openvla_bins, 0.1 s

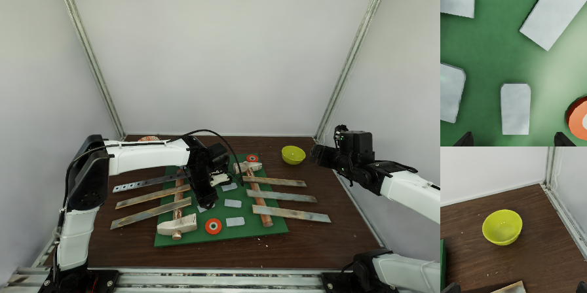R 382 28 686, 12 -17 98, 97 22 -8, 88. L -54 191 683, 7 75 66, 44 57 -69, 63. Camera 665, 1 -77 -63

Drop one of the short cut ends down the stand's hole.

128 128 128 128 128 128 255 128 130 130 128 128 128 178
